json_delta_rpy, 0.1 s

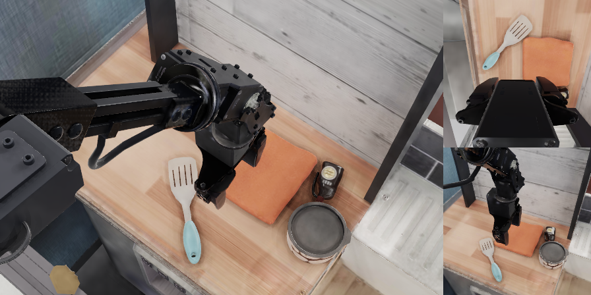R 263 -3 105, 0 0 -100, 100 2 0, 51. Camera 41 -163 669, 38 29 -88, 62 -79 0

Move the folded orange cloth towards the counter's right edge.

{"done": true}
